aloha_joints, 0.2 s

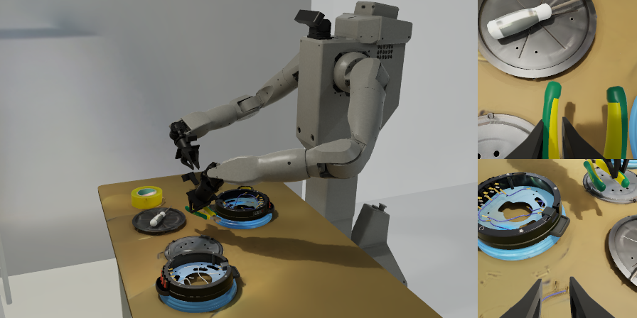R joints -34 -43 43 81 -22 -2 77, 575 -144 155, -15 84 -52, 98 18 -1, 23. L joints 52 47 -71 -83 37 34 34, 663 141 102, 26 -52 -81, -90 -44 0, 15. Camera 1059 1696 882, -33 -88 -34, -94 35 0
[0.899, 0.814, -1.234, -1.450, 0.648, 0.602, 0.596, 0.17, -0.585, -0.754, 0.748, 1.409, -0.385, -0.042, 1.348, 0.26]

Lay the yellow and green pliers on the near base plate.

[0.887, 0.820, -1.212, -1.333, 0.673, 0.570, 0.591, 0.00, -0.588, -0.751, 0.749, 1.403, -0.390, -0.039, 1.356, 0.26]
